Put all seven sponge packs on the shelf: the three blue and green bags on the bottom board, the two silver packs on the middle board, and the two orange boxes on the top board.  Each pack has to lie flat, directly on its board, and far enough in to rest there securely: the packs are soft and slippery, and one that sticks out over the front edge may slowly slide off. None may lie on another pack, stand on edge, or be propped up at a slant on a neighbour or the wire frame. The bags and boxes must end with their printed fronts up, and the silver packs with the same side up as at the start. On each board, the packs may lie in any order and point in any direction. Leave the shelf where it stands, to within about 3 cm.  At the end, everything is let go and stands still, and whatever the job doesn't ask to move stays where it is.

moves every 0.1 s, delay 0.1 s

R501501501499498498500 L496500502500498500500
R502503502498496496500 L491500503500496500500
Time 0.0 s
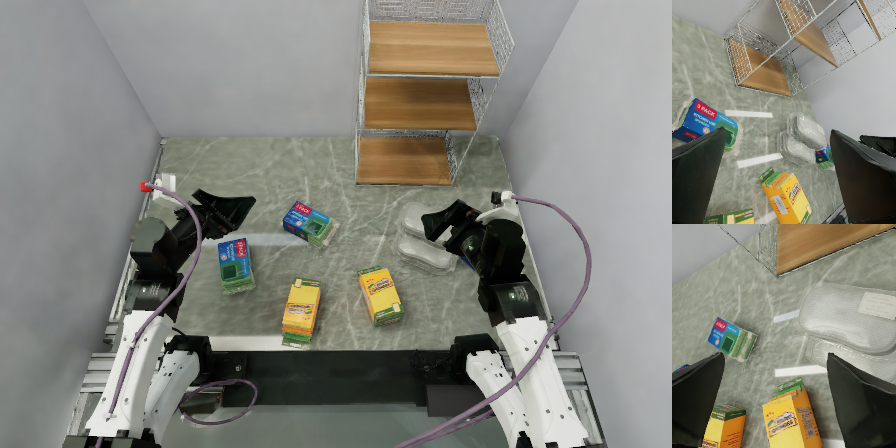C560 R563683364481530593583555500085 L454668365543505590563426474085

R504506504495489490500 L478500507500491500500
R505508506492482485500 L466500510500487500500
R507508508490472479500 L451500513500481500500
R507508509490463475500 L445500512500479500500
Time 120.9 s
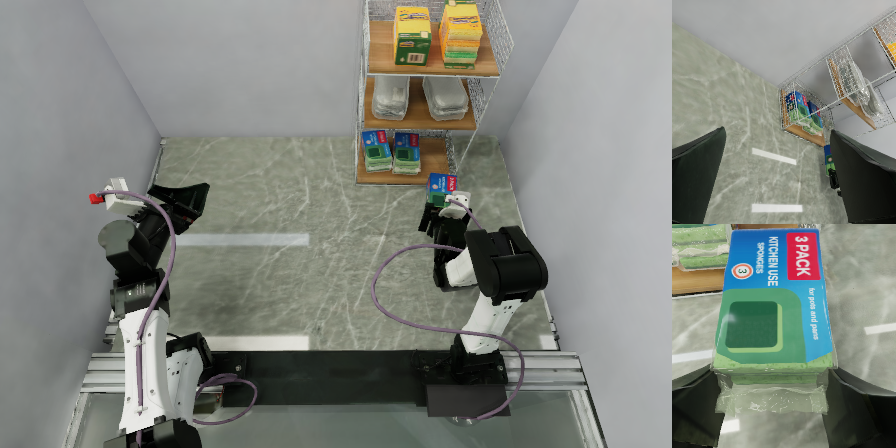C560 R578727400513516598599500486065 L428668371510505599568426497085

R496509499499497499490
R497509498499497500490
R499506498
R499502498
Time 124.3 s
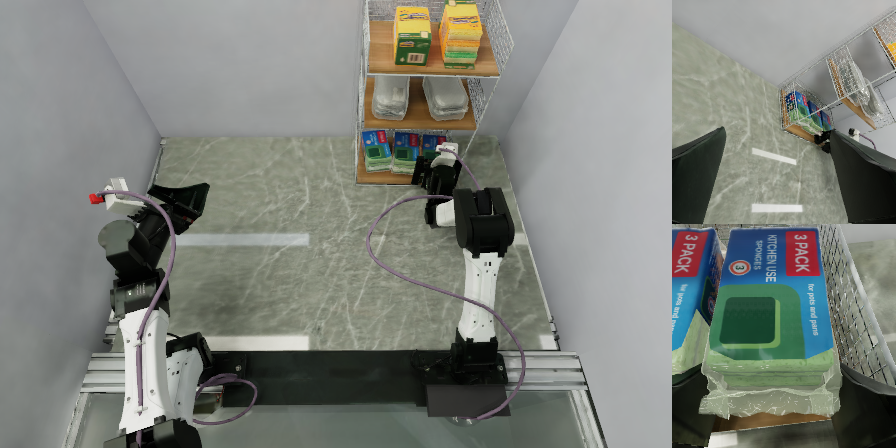C560 R581735445511518598599500488077 L428668371510505599568426497085

R500498500
R500498500
hold
R500498500
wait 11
R499498495
R498498489
R496496473
R494493459
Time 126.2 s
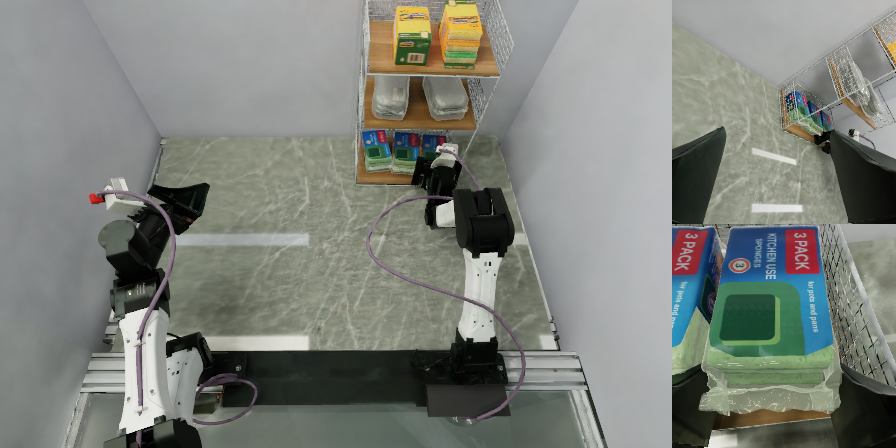C560 R581736443511518598599500488077 L428668371510505599568426497085

R493484446501500500508
R490480442501500500508
R488477448503500500506
R489475456504501500500
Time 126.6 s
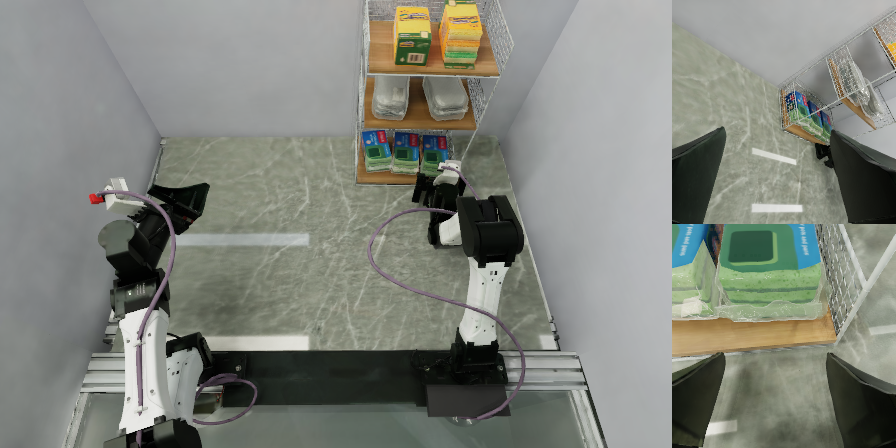C560 R579735424510521597599499490083 L428668371510505599568426497085

R493478470505501500500
R496484478503502500500
R498489488502502500500
R498493493
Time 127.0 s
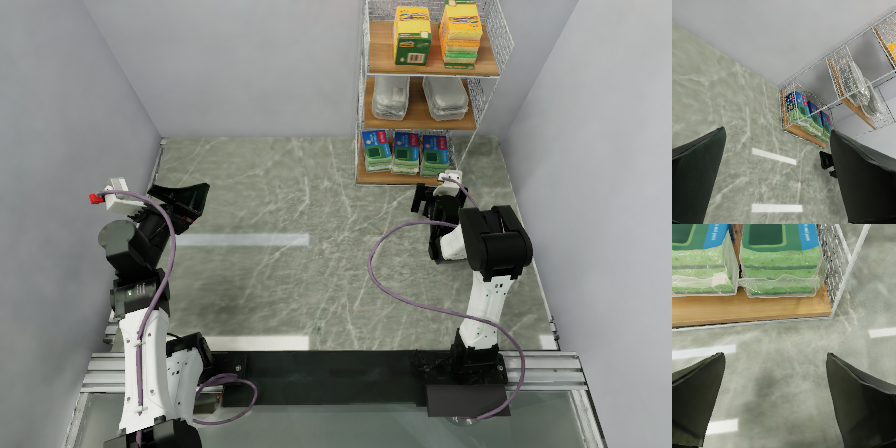C560 R577731417510519598599499490083 L428668371510505599568426497085

R498494496
R498495496
R498495496
R498496496
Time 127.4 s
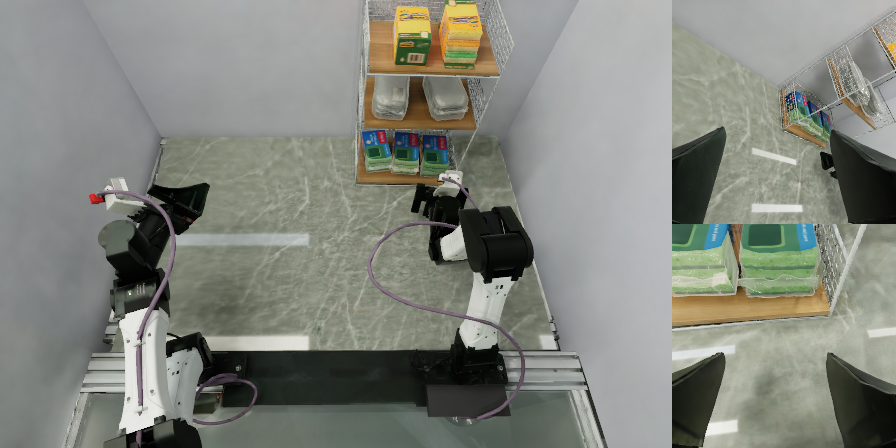C560 R578730417511518598599499489083 L428668371510505599568426497085

R498496497
R499498498
hold
hold
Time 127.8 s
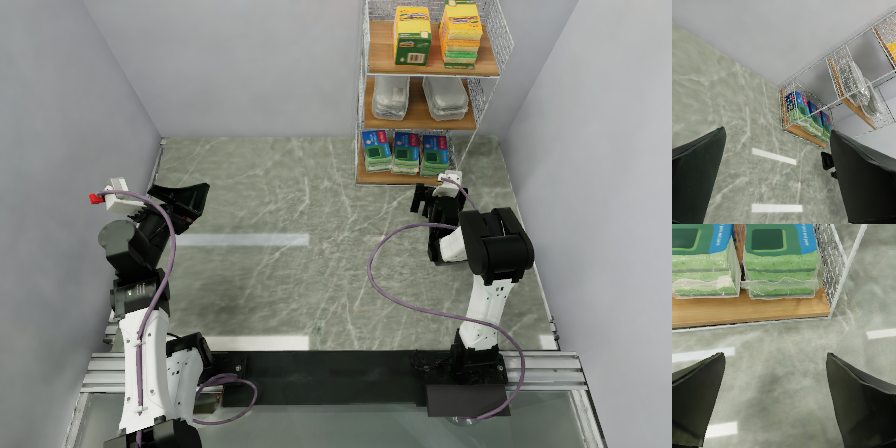C560 R577729416511517598599499489083 L428668371510505599568426497085

hold
hold
hold
hold
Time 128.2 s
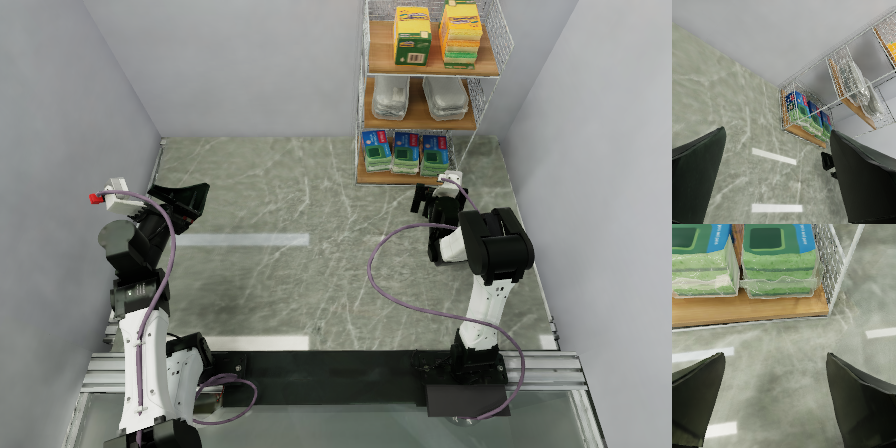C560 R577729416512517598599499488083 L428668371510505599568426497085

hold
hold
hold
hold
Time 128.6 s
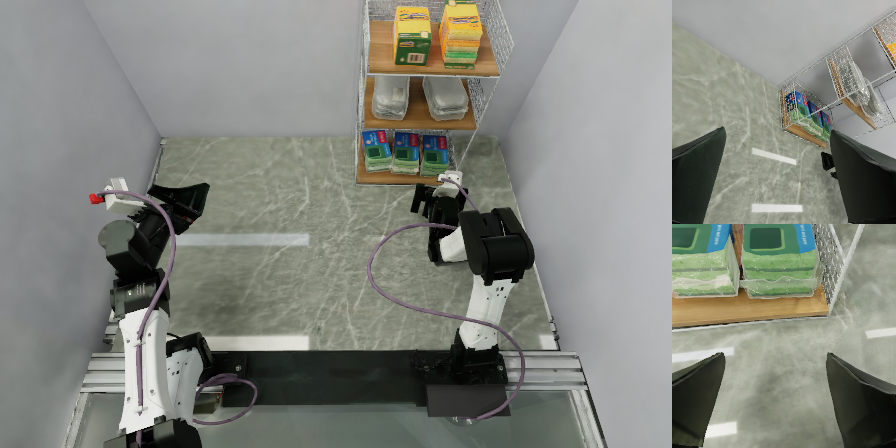C560 R577729416512517598599499488083 L428668371510505599568426497085

hold
hold
hold
hold
